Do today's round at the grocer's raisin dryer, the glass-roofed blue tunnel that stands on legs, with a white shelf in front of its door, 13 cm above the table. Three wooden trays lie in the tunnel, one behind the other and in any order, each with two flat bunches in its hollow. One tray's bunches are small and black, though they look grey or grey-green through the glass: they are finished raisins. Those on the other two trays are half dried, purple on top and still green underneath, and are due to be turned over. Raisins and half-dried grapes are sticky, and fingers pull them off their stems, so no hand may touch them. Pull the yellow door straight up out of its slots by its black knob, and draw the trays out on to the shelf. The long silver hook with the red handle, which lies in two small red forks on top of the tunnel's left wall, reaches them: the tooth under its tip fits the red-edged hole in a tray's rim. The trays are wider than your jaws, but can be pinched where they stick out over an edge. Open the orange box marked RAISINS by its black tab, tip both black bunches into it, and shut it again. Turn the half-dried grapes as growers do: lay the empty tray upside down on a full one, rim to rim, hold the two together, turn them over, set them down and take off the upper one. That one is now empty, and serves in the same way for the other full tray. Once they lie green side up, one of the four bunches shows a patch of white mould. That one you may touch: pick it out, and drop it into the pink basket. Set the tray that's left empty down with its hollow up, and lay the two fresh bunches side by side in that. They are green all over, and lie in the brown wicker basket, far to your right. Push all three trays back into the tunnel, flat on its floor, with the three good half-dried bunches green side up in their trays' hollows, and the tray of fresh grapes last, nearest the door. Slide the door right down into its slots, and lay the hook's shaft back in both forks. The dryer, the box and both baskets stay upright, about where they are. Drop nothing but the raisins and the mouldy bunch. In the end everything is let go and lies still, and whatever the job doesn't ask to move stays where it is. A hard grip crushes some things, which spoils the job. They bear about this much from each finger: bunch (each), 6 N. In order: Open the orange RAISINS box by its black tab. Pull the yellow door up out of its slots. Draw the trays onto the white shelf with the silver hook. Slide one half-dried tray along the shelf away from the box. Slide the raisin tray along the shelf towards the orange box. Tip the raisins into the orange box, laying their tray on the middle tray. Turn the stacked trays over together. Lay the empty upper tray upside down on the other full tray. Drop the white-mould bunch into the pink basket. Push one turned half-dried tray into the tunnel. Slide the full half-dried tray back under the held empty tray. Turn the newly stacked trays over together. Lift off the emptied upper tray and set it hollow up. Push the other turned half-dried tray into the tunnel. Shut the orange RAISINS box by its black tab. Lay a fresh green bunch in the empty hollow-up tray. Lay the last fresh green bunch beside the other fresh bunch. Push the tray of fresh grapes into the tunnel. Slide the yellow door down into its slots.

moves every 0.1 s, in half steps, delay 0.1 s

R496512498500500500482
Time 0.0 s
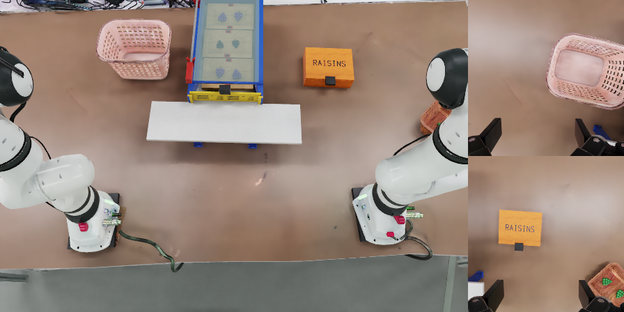C568 R627690471499600498600501502088e627651358 L356706475502600498598499520087e360651356

R491526495502500501482
R484552491503502499485
R474576486504502500500
R475566479
R472570471505502498500
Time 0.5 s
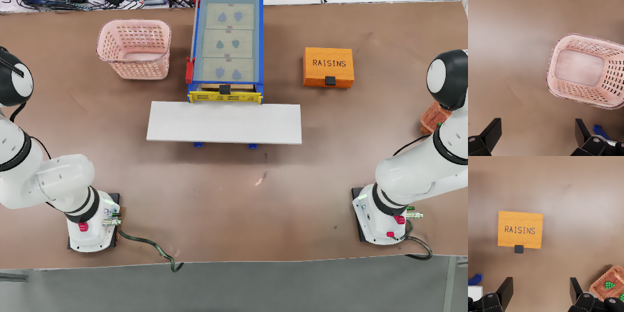C568 R626697472499600498600501502070e626650356 L356706475502600498598499520087e360651356

R473572467507504499500
R471582466507504499500
R478566465507504499500
R478570465507504499500
R477572467508504498500
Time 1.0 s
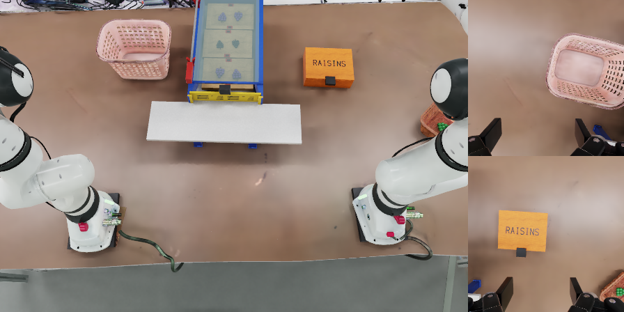C568 R621711470499600500600501502070e626649350 L356706475502600498598499520087e360651356

R473582467508504498500
R478566470508504498500
R479570468508504498500
R481572469508504498500
R479580468508504498500
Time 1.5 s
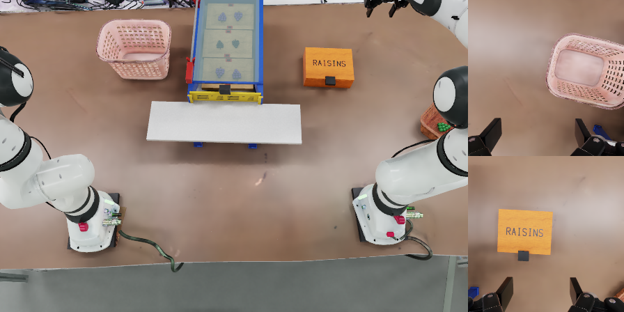C568 R616724468498600503600502500070e626647346 L356706475502600498598499520087e360651356

R482564470506504497500
R481566472506504497500
R480568473509504496500
R477578471509504496500
R483562473508504498500
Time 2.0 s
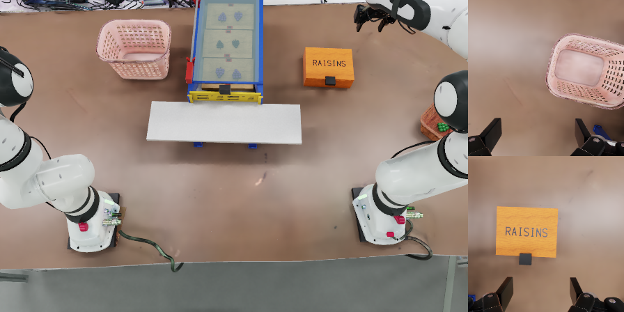C568 R611739465498600506600502499070e625647344 L356706475502600498598499520087e360651356

R481564472508504498500
R482566474508504498500
R479576472509504496500
R484560475506504497500
R480566478506504497500
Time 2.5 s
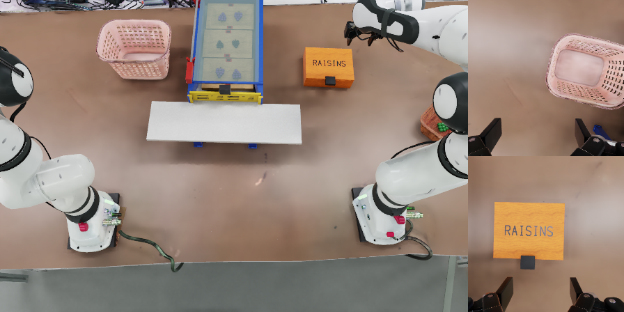C568 R607753462499600509600502498070e625647344 L356706475502600498598499520087e360651356

R478570481508504498500
R476582482508504498500
R481568485506502497500
R479572484506502497500
R478574486506502497500
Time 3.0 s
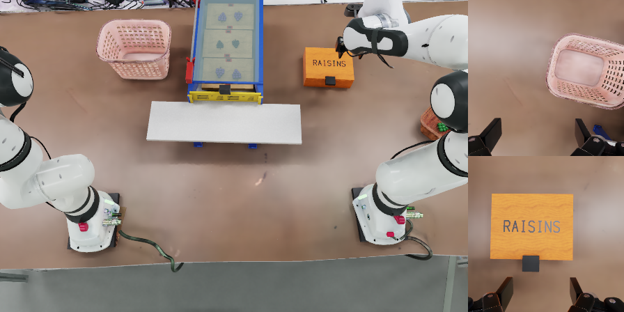C568 R603766459499599512600501496070e623648346 L356706475502600498598499520087e360651356

R476578485506504497500
R480566487505504498500
R482558488
R484548491
R488542493505502498500
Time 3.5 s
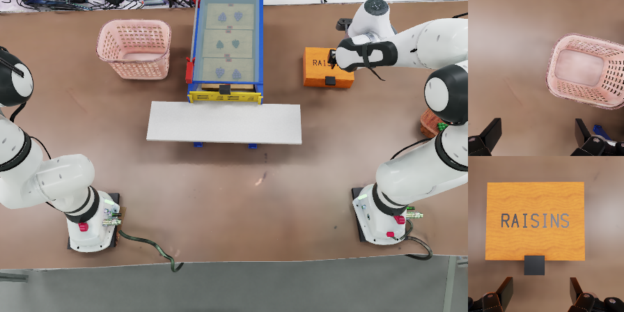C568 R599779457500599514600501495070e622649351 L356706475502600498598499520087e360651356

R488536493
R488532493
R492522493
R491518495
R493516496
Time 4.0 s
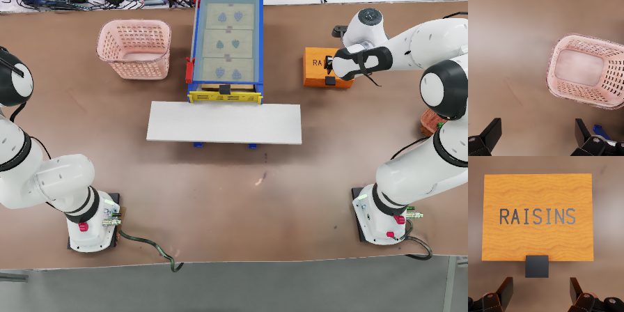C568 R597785456500599515600501495070e621650355 L356706475502600498598499520087e360651356

R493516496
R492518493505502498500
R494516494
R494512494
R496506495
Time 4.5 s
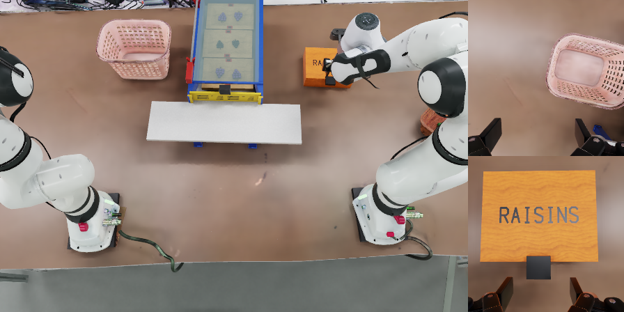C568 R596788455500599517600500495070e621651356 L356706475502600498598499520087e360651356

hold
hold
hold
hold
hold
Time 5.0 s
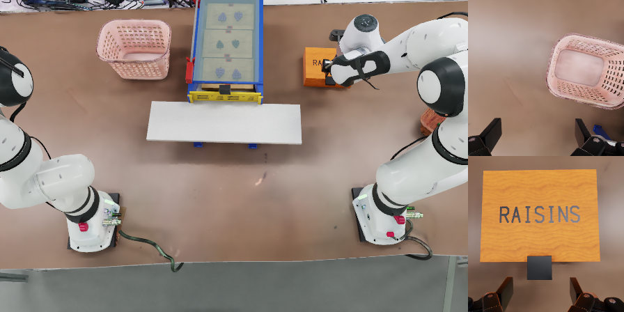C568 R595789455501598517600500494070e620651357 L356706475502600498598499520087e360651356

hold
R501498498
R503496499
R503496499
R503496499
R503496499
R501504498
R501512498
R496530498
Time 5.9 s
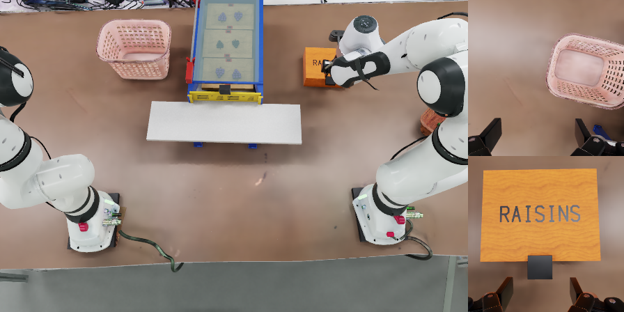C568 R595789455501598518600500494070e620651357 L356706475502600498598499520087e360651356

R494546499
R493556501
R493562505
R495556509
R498550512
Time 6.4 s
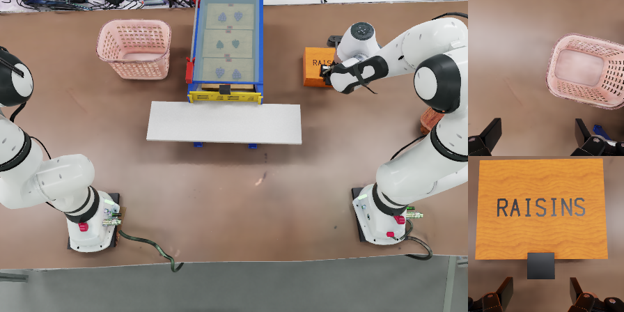C568 R594795454501598518600500494070e620652360 L356706475502600498598499520087e360651356

R500540513
R499534515
R498530517
R498528520
R498530520
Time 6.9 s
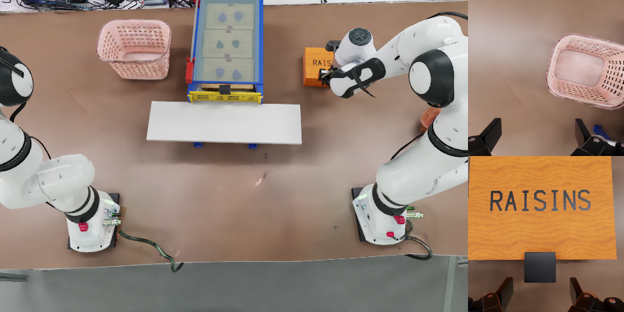C568 R594800453501598518600500494070e619654364 L356706475502600498598499520087e360651356

R498528520
R498524520
R498518520
R499514518
R499512518
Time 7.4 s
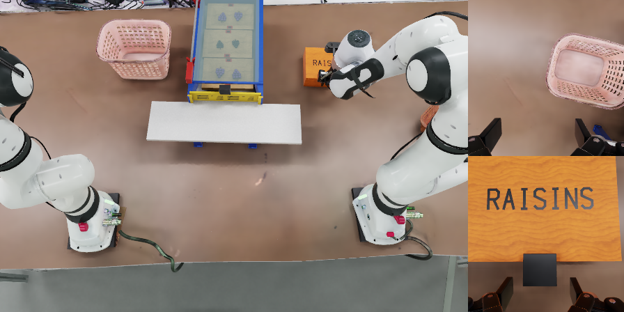C568 R594803454500598518600501494070e618655367 L356706475502600498598499520087e360651356

R500512516498500499460
R499512515498500499460
R499510511498500499460
R500506504498500499460
R500502500498500499460
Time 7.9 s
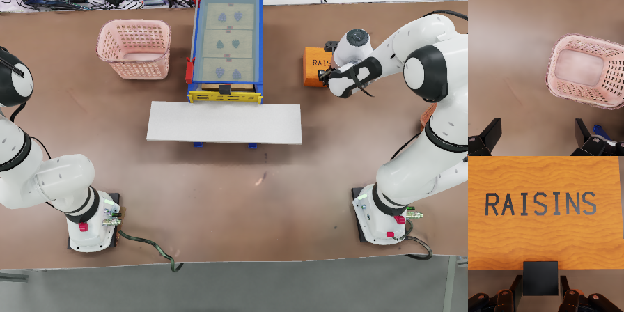C568 R594804456501598518600500494044e618656369 L356706475502600498598499520087e360651356

R501498498498500499460
R501498498498500499460
R501498498498500499460
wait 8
R501490498
R501480498
R502460501496500500490
R501440503
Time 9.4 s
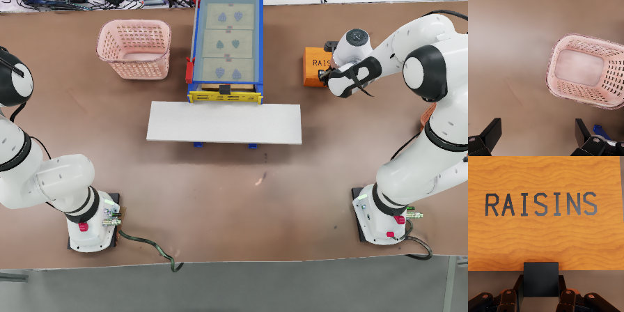C568 R594804456501598518600500494041e618656369 L356706475502600498598499520087e360651356

R502412508493500501490
R501388514495500502490
R503374524495500502490
R502366533
R504370543497498505490
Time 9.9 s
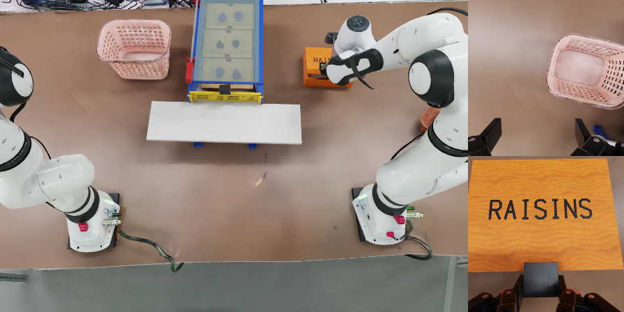C568 R594794458503599513600498493041e619654364 L356706475502600498598499520087e360651356

R504378548497498505490
R504390555494498506490
R504400559493498505490
R504412564493498505490
R505420566490498506490
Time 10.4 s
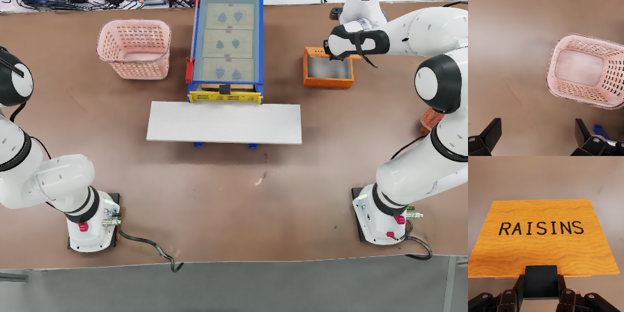C568 R595775468503599512600498493041e620652360 L356706475502600498598499520087e360651356

R504430573490498506490
R505434578490498506490
R505440587490498506490
R505446591490498506490
R505456599490498506490
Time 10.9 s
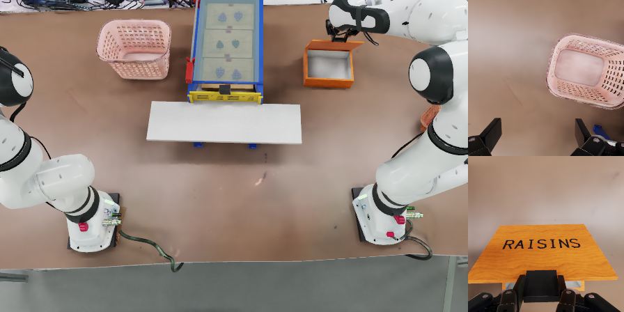C568 R596765482503600508600498493041e620655367 L356706475502600498598499520087e360651356

R505464603492498507490
R505474603496498507490
R504484600501500507490
R503494591505500507490
R502502581510500508490
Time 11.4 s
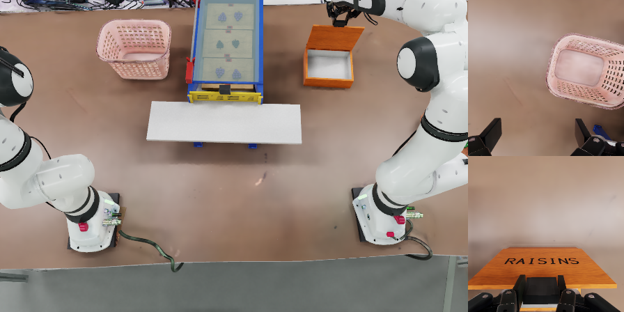C568 R597761498503600506600497494041e619663379 L356706475502600498598499520087e360651356

R500504562509500505490
R497506551509500505490
R498506538506500506490
R497506526506500506490
R497504519504500505490
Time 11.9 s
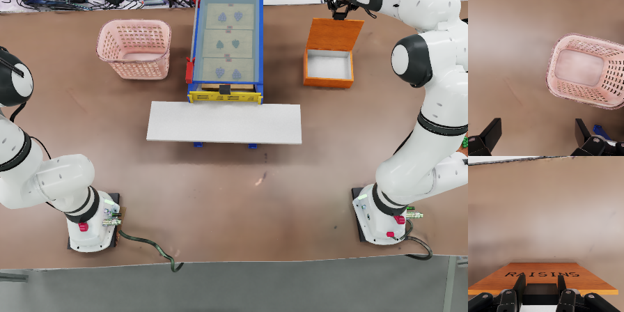C568 R598761507503599510600498494041e618667384 L356706475502600498598499520087e360651356

R495504513504500505490
R496504511503500504517
R495504509503500504517
R496504507503500504517
R496502503500500504511
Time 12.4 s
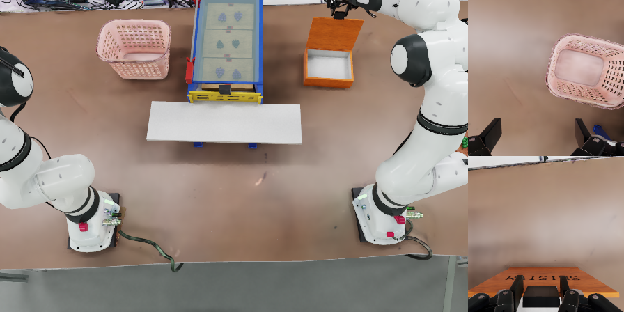C568 R598761509502599512600499493051e618668385 L356706475502600498598499520087e360651356

R496498498
R496492495
R494492494
R493494492
R496496491
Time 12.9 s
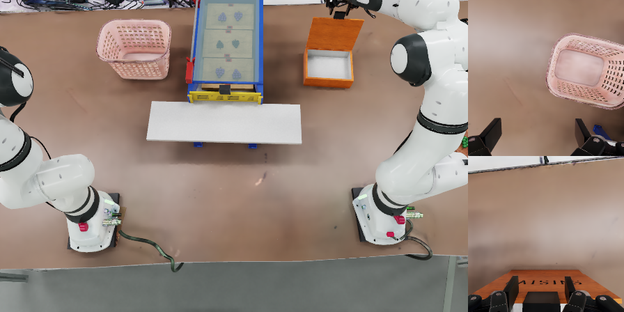C568 R598762510501599512600500493058e619668386 L356706475502600498598499520087e360651356

R499498490
R502498492
R503498490
R501490485
R501482478
